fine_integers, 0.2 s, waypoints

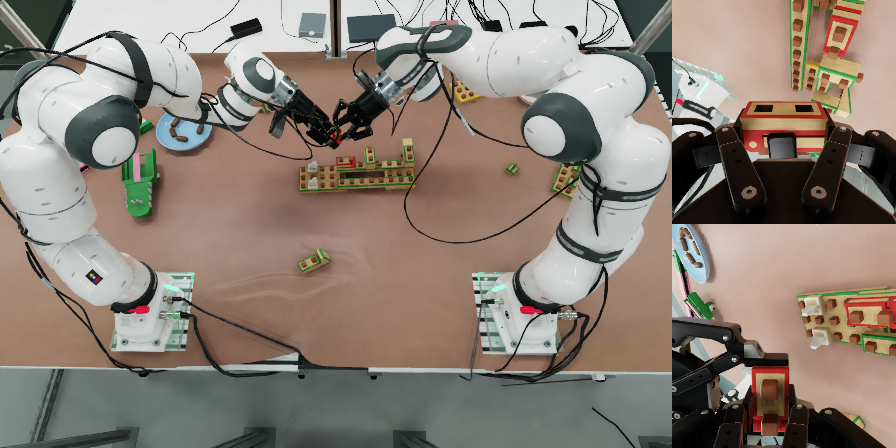R 417 -5 209, -30 72 -62, -28 -69 -67, 32. L 413 -4 198, -27 -70 -66, 93 -1 -37, 64. Camera -268 -27 1087, 42 2 -91, 0 -100 -2
41651,-463,20946,-22822,1744,5018,3179,41326,-434,19805,17171,19929,-11275,6416

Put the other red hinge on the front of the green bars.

41629,-553,21009,-22837,1806,4955,0,41085,-462,19841,17269,19965,-11307,7542
